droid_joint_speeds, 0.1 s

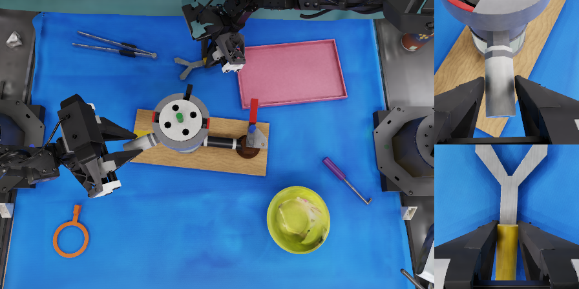R joints -34 35 0 37 45 -79, 220 12 14, -19 45 -87, 94 35 -2, 15. L joints -22 -19 56 66 34 -95, -19 144 139, 28 -68 -68, -92 -38 0, 24. Camera -129 7 668, 21 -3 -98, 1 -100 3

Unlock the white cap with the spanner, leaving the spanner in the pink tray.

[0.12, -0.32, -0.01, -0.30, 0.07, 0.66, 1.00, 0.00, 0.00, 0.00, 0.00, 0.00, 0.00, 1.00]
